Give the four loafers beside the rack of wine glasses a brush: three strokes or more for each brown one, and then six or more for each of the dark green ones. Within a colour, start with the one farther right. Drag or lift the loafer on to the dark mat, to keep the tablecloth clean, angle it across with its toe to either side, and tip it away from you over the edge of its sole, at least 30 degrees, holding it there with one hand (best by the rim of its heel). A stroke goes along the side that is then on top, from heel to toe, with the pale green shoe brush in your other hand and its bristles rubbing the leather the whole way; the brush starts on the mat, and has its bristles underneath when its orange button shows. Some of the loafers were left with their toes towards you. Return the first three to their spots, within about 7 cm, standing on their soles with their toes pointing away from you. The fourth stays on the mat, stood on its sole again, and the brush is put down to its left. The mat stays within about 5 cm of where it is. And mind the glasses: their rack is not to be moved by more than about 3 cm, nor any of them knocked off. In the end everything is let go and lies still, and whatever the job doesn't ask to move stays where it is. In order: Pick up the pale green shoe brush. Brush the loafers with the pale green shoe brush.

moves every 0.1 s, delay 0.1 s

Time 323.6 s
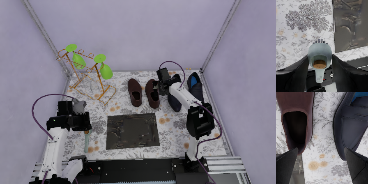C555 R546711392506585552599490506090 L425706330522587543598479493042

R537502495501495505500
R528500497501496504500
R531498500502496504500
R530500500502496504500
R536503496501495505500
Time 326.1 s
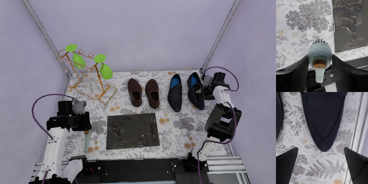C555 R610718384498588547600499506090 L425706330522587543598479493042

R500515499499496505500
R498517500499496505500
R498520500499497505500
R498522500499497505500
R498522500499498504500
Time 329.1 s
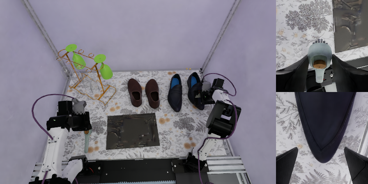C555 R610732383492589546599504510090 L425706330522587544598479493042

R501520505
R501514507
R501509509
R501508511
R501507513
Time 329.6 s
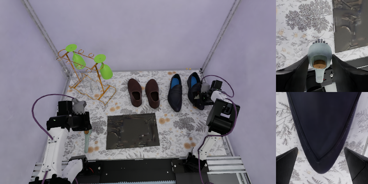C555 R610737384491589545599505510090 L425706330522587544598479493042

R501504516
R501501515
R499500512
R498501509
R498501509
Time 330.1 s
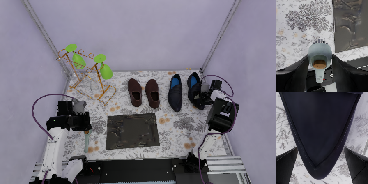C555 R611738386491589545599505510090 L425706330522587544598479493042

R498501509
R498501509
R498501507
R499500504
hold
hold
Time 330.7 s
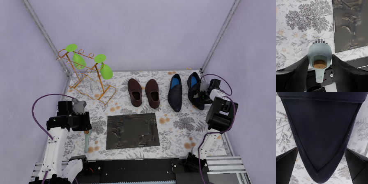C555 R611738388492589545599504509090 L425706330522587544598479493042

hold
hold
hold
R500500499500499500460
R500501499500499500460
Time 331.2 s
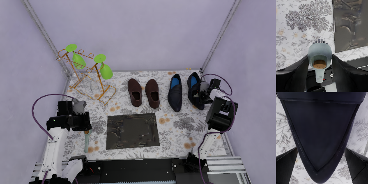C555 R611738388493589545600504509081 L425706330522587544598479493042

R498501499500499500460
R498500499500499500460
R499500499500499500460
R499500499500499500460
hold
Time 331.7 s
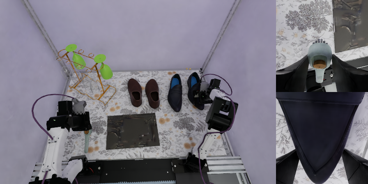C555 R611738388493589545600504509078 L425706330522587544598479493042

hold
R497486480
R496472462
R495473447
R496474441500501501490
R500479446502502500490
R503483465503502499490
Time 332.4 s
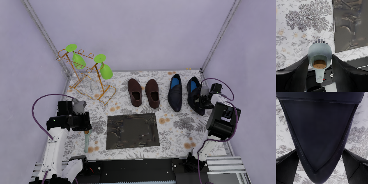C555 R608735374492590542599505509077 L425706330522587544598479493042

R499485469504503499490
R496486468504505499490
R493487459504507499490
R497486468504506499490
R495486471504508499490
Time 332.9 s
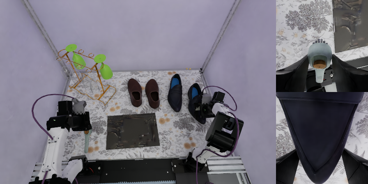C555 R605734358493590542600505506077 L425706330522587544598479493042

R491488472504511499490
R485490464504513499490
R490490472503512498490
R488490476503514498490
R484492478503517499490
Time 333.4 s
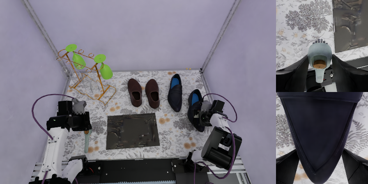C555 R599733345497590544600505496077 L425706330522587544598479493042

R475494472502519499490
R480494478502516499490
R478494481501518500490
R474496483500521500490
R467498480500524500490
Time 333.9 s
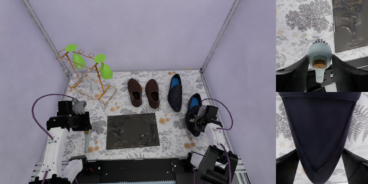C555 R589731337504589545598504482077 L425706330522587544598479493042

R476498482499520500490
R477499483499522501490
R475500485498525501490
R470501483498527500490
R466502482498529500490
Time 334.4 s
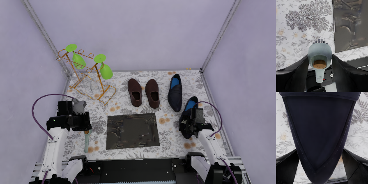C555 R574730332510589544595505468077 L425706330522587544598479493042

R467502484498531500490
R470501486498532499490
R470499491498533499490
R470497494499534498490
R472497496500533498490
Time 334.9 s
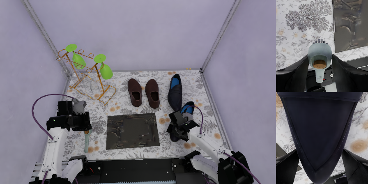C555 R556732328519591537585504447077 L425706330522587544598479493042

R471496498501533497490
R472495500501532497490
R473495502502530497490
R486495502502524496490
R492498502502521496490
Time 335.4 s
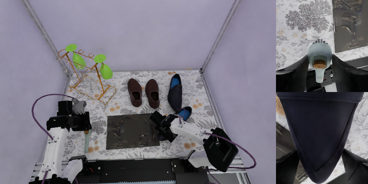C555 R540732329527592529568504426077 L425706330522587544598479493042

R496500501501518495490
R496503501500516494490
R497503499500514494490
R499502498500513495490
R501500497500511496490
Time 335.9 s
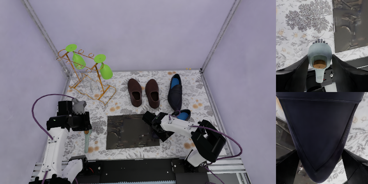C555 R534735330531591527557505418076 L425706330522587544598479493042

R502499497499510496490
R503499497499509496490
R502500497499509496490
R501500497498508496490
R503499496498507496490
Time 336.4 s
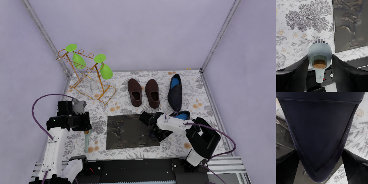C555 R531736331533591525552505415076 L425706330522587544598479493042

R506498496498506496490
R507497495499505497490
R508496494499505497490
R508496494498504497490
R508496494498504496490
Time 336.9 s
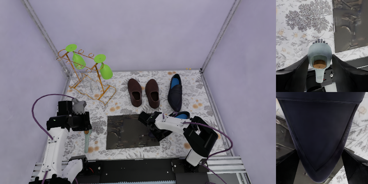C555 R531736332534591525550505414076 L425706330522587544598479493042

R508496494498504496490
R508497495498503496490
R509499496499501496490
R508499497499500496490
R506500499500499497490
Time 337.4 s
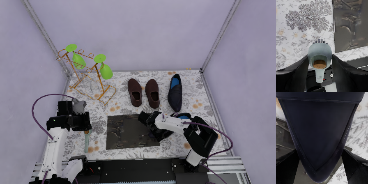C555 R531735330536591522546503411076 L425706330522587544598479493042

R505500500
R504500501
R503500502
R503500502
R503500502
R503500502
R503500502
R503500502
R502500502
R502500502
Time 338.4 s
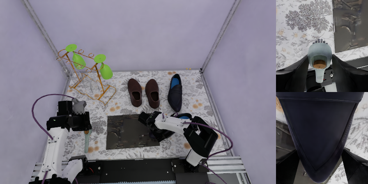C555 R532735330537590521547502412076 L425706330522587544598479493042

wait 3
R499499502
R499499502
R499499501
R498499501
R499506501
R500513500
R500512500500500501515
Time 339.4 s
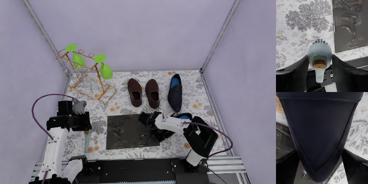C555 R533736330538590522547502412076 L425706330522587544598479493042

R498510500500501502515
R495506501499501502515
R494506499499501503500
R493507498498501503500
R493507498498502504500
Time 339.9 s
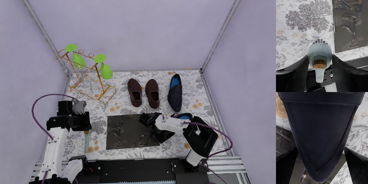C555 R534737331540588525549503413090 L425706330522587544598479493042

R494507497497502503500
R491488495497502503500
R487468492497501503500
R483443491495501509500
R481426488493501515500
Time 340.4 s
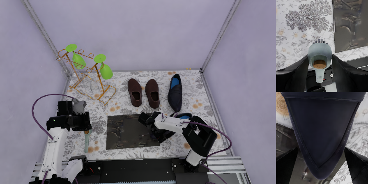C555 R531733331538590523548502412090 L425706330522587544598479493042

R489440485493501513500
R499462484493500507500
R506486484492500501500
R506496487493500499500
R503496491495500500500
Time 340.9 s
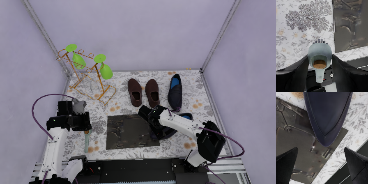C555 R528719329528594520548505412090 L425706330522587544598479493042

R501496493496500500500
R501495495
R500495498
R499496500
R499498501
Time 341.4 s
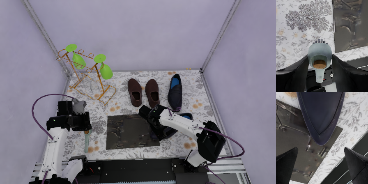C555 R528718327528595516548501412090 L425706330522587544598479493042

hold
hold
hold
R503498504502491501460
R506497508503483501460
R509495510503476501460
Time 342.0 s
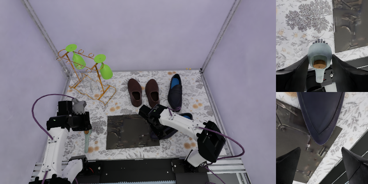C555 R529717328527595517552501414052 L425706330522587544598479493042

R511496512504472501478
R511497513505469500483
R511498514505468500493
R510498514506467500500
R509498515506467500500
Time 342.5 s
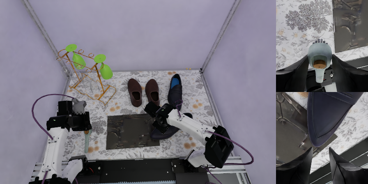C555 R533715331518595525576503435031 L425706330522587544598479493042

R508498514506467500500
R507498514505467501500
R506498514505466502500
R505498514505466502500
R504497514505466502500
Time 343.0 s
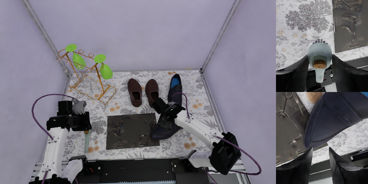C555 R538713334508595532593504463031 L425706330522587544598479493042

R503497514505466502500
R503497515505466503500
R503497514506465503500
R502497514506465503500
R502497514506465503500
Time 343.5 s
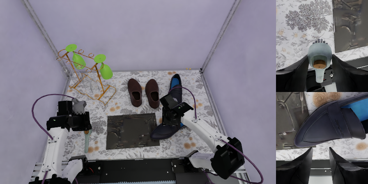C555 R543711337494594533600506502031 L425706330522587544598479493042

R502496515507465504500
R502496516507465504500
R501495516507465504500
R500493517508465504500
R500493518508465505500
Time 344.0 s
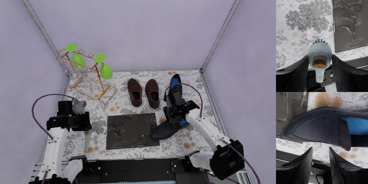C555 R547711340481594529592508537031 L425706330522587544598479493042

R501492519508465505500
R501495517506465504500
R501497515505464503500
R501498513504464503500
R502498513504464504500
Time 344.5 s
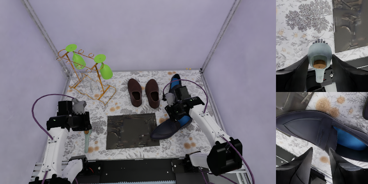C555 R551709344469592524575508566031 L425706330522587544598479493042

R503498512504465504500
R503498511504465504500
R503499510504465505500
R502499510504465505500
R503500510504465505500
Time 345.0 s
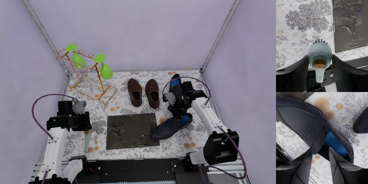C555 R555707349461591512543507590031 L425706330522587544598479493042

R502500509503465505500
R503502509503466505500
R503503508503466505500
R503506507502467505500
R503507506502467505500
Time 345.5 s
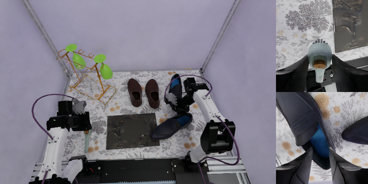C555 R560708353458591499506504600031 L425706330522587544598479493042

R504508507502467505500
R504509506502468505500
R501507504501476505500
R498509501500484504500
R496510498500491503500
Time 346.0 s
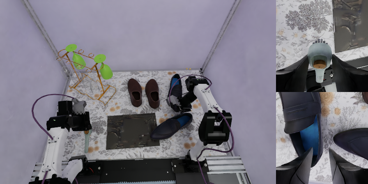C555 R563710355458590487474501597031 L425706330522587544598479493042

R496512498499495503500
R496514498498498503500
R496517498498499502500
R496518499
R497516500
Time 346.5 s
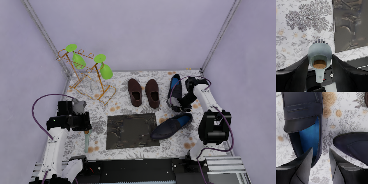C555 R563711355458590486470501595031 L425706330522587544598479493042

R497513501
R497510502
R497510501
R496510500
R496510500
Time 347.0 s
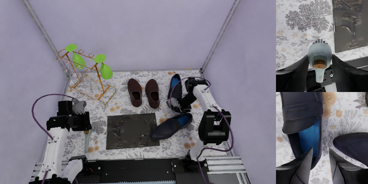C555 R563712355458590486470501595031 L425706330522587544598479493042

R497509500
R497505501
R497502501
R497499500
R497499499
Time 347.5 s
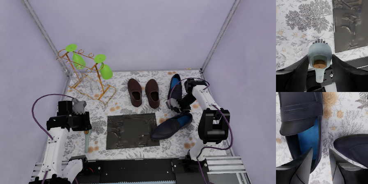C555 R562715355458589485470502595031 L425706330522587544598479493042

R498499499
hold
hold
hold
hold
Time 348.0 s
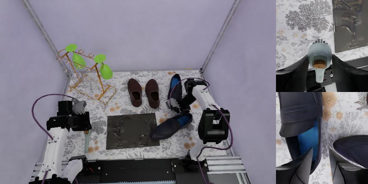C555 R562715355456589485470501595031 L425706330522587544598479493042

R502514497
R503529494498500500500
R503530495
R503533502
R503537508503499499500
R502532508503499499500
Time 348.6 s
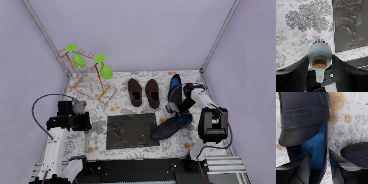C555 R562726352456588482470505595031 L425706330522587544598479493042

R502525508
R502516510504499499500
R502509508503499499469
R502507505502499499469
R501504503501499499481
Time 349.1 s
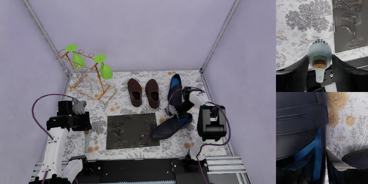C555 R562732353456588484471503596009 L425706330522587544598479493042

R502504501500499499492
R502504501500499499492
R502504501500499499492
R502504501
R502504501
R502490497
R502476493
R502463490
R502449486
R502451487
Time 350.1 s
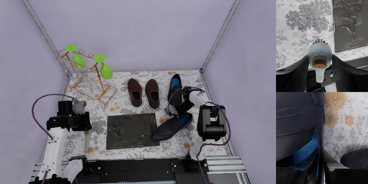C555 R563730353457589483468503595008 L425706330522587544598479493042

R500457488
R499468488
R498476488497502501492
R498478490
R498479492
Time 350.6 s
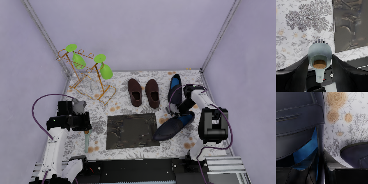C555 R563723352458589483468503595008 L425706330522587544598479493042

R498484492
R498491493
R498498494497502501493
R498502497498502501493
R499503500
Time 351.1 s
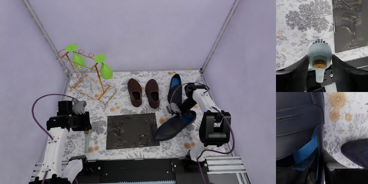C555 R563719350458589483468503595008 L425706330522587544598479493042

R499503501
R499503501
R498503502
R498503502
R498503502
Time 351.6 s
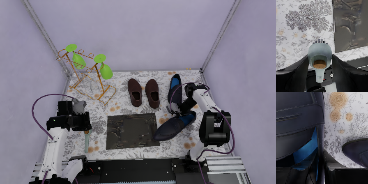C555 R563719350458589483469503595008 L425706330522587544598479493042

R498503501
R499503501
R499502500
hold
hold
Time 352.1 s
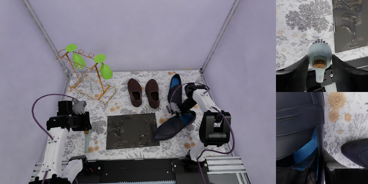C555 R563719350457589484470502595008 L425706330522587544598479493042

R485501496499504500493
R471501493499508500493
R459500491499512500493
R451494492502514501493
R450490495504516502493
R452491498504518502493
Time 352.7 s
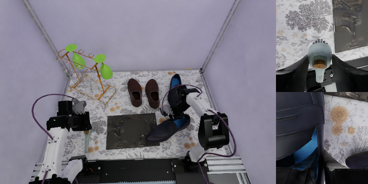C555 R550721345457589485479506598008 L425706330522587544598479493042

R451493499503518502493
R450494499503519502493
R450494500504519503493
R450492501505519503493
R451491503506519502493
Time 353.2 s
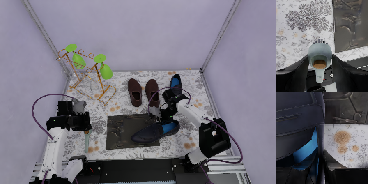C555 R533721338456589489496511599008 L425706330522587544598479493042

R451490507508519502493
R451491508509519502493
R450490508509520502493
R449489509510519503493
R447489510510519503493
